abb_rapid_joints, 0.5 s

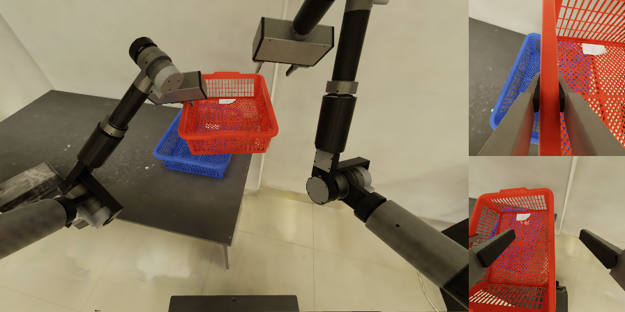R joints 166 -115 -84 -80 -19 116 5, 697 -111 1079, 61 12 -78, 4 -99 -12, 82. L joints -139 -97 136 -99 -6 109 -54, 716 146 961, 62 -6 -78, 4 -99 11, 14. Torso joints 410. Base. Camera 145 1 1342, 67 0 -75, 0 -100 0
T_ROB_R: MoveAbsJ [165.5,-115.3,-84.2,-80.2,-18.6,116.3,4.8], vmax, fine, tool0;
T_ROB_R: g_MoveTo 81.6;
T_ROB_L: MoveAbsJ [-138.8,-96.6,136.2,-99.4,-5.8,108.9,-54.0], vmax, fine, tool0;
T_ROB_L: g_MoveTo 14.1;
Set_torso [410.0];
Set_base [0.0,0.0,0.0];

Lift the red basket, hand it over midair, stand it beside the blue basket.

T_ROB_R: g_MoveTo 82.0;
T_ROB_L: MoveAbsJ [-136.3,-95.6,137.3,-99.8,-4.6,106.9,-54.4], vmax, fine, tool0;
T_ROB_L: g_MoveTo 0.0;
Set_torso [436.5];
